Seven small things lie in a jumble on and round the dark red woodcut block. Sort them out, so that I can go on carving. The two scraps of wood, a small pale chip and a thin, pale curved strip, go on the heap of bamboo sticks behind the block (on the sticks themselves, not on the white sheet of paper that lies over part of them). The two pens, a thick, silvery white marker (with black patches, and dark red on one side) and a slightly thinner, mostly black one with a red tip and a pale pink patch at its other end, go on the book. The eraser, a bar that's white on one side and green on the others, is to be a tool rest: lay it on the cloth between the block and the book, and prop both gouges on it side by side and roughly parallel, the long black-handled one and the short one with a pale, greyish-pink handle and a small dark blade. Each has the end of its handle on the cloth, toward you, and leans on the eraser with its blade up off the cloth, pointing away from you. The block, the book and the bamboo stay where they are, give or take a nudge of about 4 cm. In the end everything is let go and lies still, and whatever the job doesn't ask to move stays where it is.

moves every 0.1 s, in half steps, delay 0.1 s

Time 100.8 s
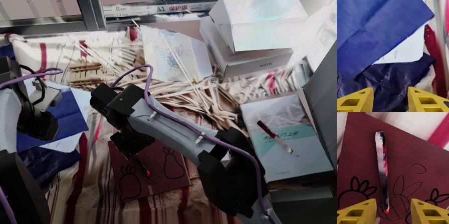C562 R482701328499600504579498561031 L422689336499599514595506469031

R486528477492496501500
R486528477492496501500
R486524477492496501500
R486520477492496501500
R486520477492496501500
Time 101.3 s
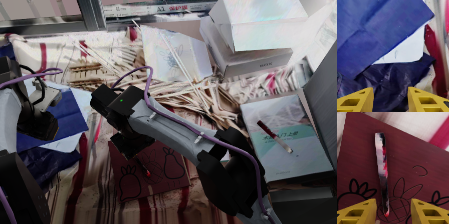C562 R482702329499600505579498561031 L422689336499599514595506469031

R486520477492496501500
R486520475490496500500
R488520476490496500500
R488520476490496500500
R488520476490496500500
R488520476490496500500
R488520476490496498500
R489518478492496499500
R492512485494498499500
R496504489
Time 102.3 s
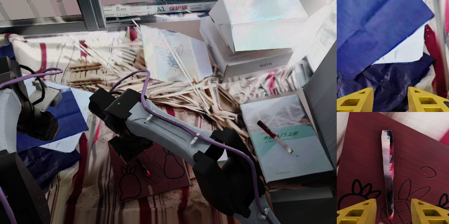C562 R481704327499600502578499562031 L422689336499599514595506469031

R497502493
R497502493
R497502493
R497502493
R497502493
R497502493
R499502494
R499500496
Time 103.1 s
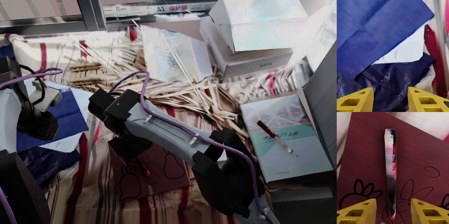C562 R480705326499600501578500562031 L422689336499599514595506469031

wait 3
R501508496
R503520494
R503528494
R501530496500498500500
R495518503
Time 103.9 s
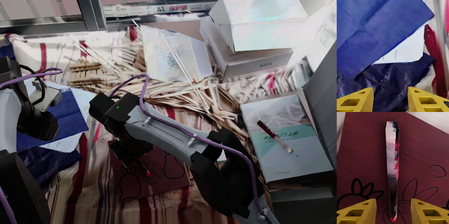C562 R481708325500600500578500563031 L422689336499599514595506469031

R493518505
R495520503
R498520502
R498518502
R498518502
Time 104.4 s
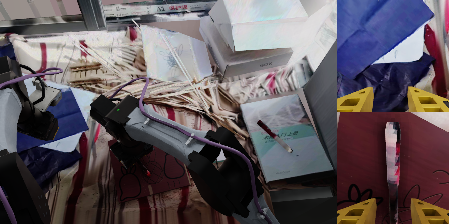C562 R481710325500600500578500563031 L422689336499599514595506469031

R498518502
R498518502
R498516502
R498512502
R498508502
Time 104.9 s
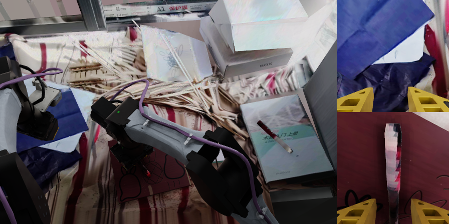C562 R481712325500600500578500563031 L422689336499599514595506469031

R498506502
R498506502
R500506502
R498506502
R498506502
R500506502
R500506502
R500506502
R500506500
R500506500
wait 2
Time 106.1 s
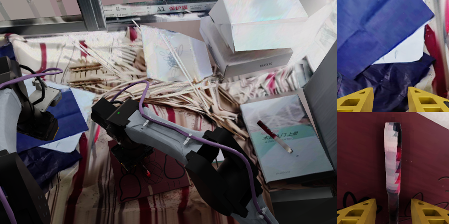C562 R481713325500600500578500563031 L422689336499599514595506469031

hold
hold
hold
hold
hold
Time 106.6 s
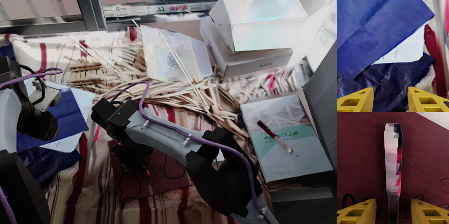C562 R481713325499600500578500563031 L422689336499599514595506469031

R498498502500500502492
R500498500500500502492
R500498500500500500484
R500498500500500500485
R502498500500500500488
R502498500500500500491
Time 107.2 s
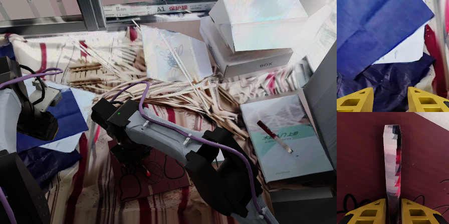C562 R480713325499600500578501563011 L422689336499599514595506469031

R502498500500502500492
R502498500500502500495
R502498500500502500495
R502476500
R504458501
R525440506
R547424512
R568420519
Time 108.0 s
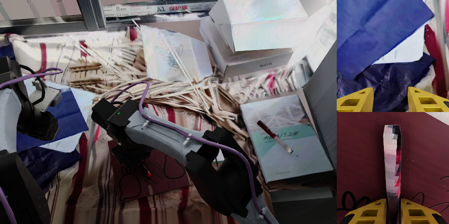C562 R481713324500600499577500563011 L422689336499599514595506469031

R587416527
R598428531
R597442528
R593454526
R584458528505498505490
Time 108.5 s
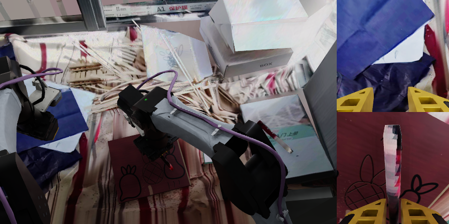C562 R498707327502600497578500562010 L422689336499599514595506469031

R582458534507496507490
R581456536509498508490
R581456536509498508490
R582456534511498508490
R582458534511496506490
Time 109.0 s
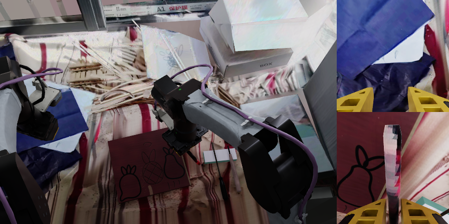C562 R515705331502600495579501562010 L422689336499599514595506469031

R584458532509496506490
R584460534509496506490
R586462533509496506490
R586462531510496504490
R586462529510496504490
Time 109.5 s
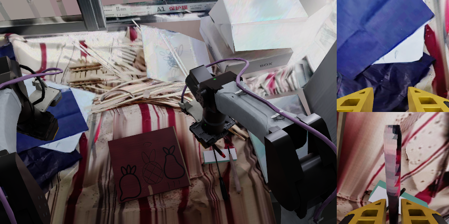C562 R532704336501600495579502562010 L422689336499599514595506469031

R586462529510496504490
R588462529510496504490
R589462527510496502490
R589462525510496502490
R589462523508496501490
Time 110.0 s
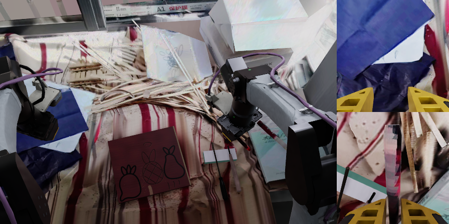C562 R549703340500600495579503561010 L422689336499599514595506469031

R591462523508496501490
R591462523508496499490
R591460525508496499490
R590460529508496499490
R590462531506496499490
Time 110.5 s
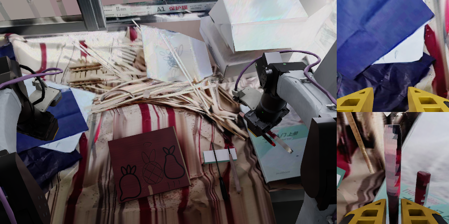C562 R566702344499600497579503561010 L422689336499599514595506469031

R585474524504496499490
R581488515
R568502507496496497490
R559506510
R541500509
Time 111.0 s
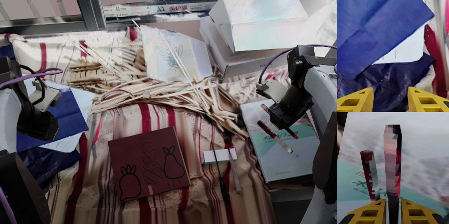C562 R581701348499600499579501562010 L422689336499599514595506469031

R535502510
R531504511
R528502513
R524506512
R522508512
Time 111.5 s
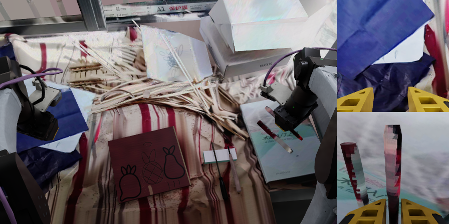C562 R584704348499600498577502563010 L422689336499599514595506469031

R519508509
R519512507
R518516503
R518514499
R517514497
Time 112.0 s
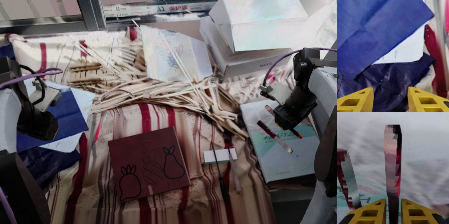C562 R585706350499600500577501564010 L422689336499599514595506469031

R517514497
R517510497
R517508497
R516504499
R516502499
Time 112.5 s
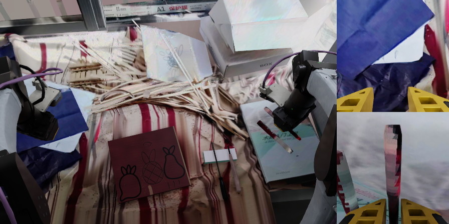C562 R585707350499600500577501564010 L422689336499599514595506469031

R517502497
R517502497
R517502497
R517502497
R517502497
R515502496
R511502498
R506500499
hold
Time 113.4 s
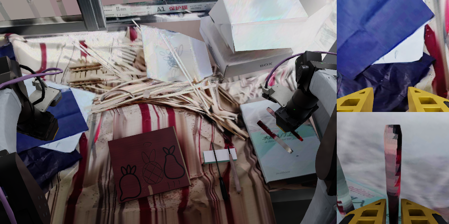C562 R587708349499600499578501563010 L422689336499599514595506469031

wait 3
R502498500498500500514
R502498500498500500514
R502498500500500500512
R502494502
R502494502
R500494502
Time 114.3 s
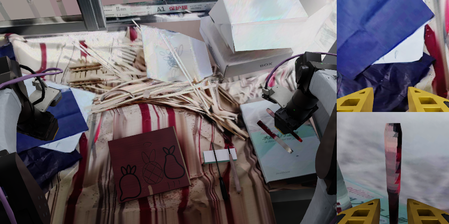C562 R587709349499600499578502563023 L422689336499599514595506469031

R500478502
R500460502
R500442502500500500531
R500424500500500498531
R499420496502500498516
R496422485
R495422479
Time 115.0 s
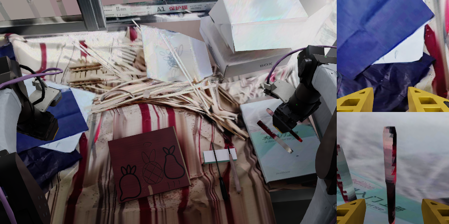C562 R587704350499600497578502563053 L422689336499599514595506469031

R497416481
R498424489506500499500
R499436496506500499500
R498448498506500499500
R499454496506500499500
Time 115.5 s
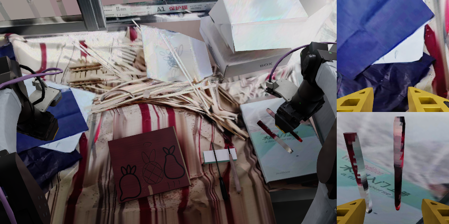C562 R586699348499600496578504563053 L422689336499599514595506469031

R498454498506500499500
R500454498509500497500
R500454500509500497500
R500454500509500497500
R500454500509500497500
R500454500509500497500
R500454500509500497500
R500458500506500499500
R500472502
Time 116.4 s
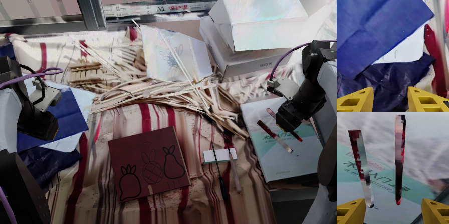C562 R586696347499600497578502563053 L422689336499599514595506469031

R498490500
R498502498
hold
hold
hold
